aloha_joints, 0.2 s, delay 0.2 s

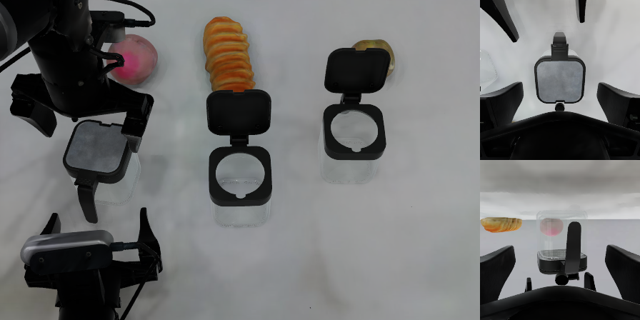R joints 74 162 -115 92 -67 -51, 324 175 55, 96 5 -26, -5 100 1, 98. L joints -19 125 -98 2 66 -7, 411 179 121, 0 0 -100, 20 98 0, 99. Camera 3 6 749, 51 0 -86, 0 -100 0
[-0.324, 2.182, -1.703, 0.036, 1.155, -0.131, 0.99, 1.294, 2.835, -2.008, 1.609, -1.168, -0.886, 0.99]

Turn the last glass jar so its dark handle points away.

[-0.321, 2.245, -1.651, 0.037, 1.040, -0.135, 1.00, 1.294, 2.835, -2.008, 1.609, -1.168, -0.886, 1.00]
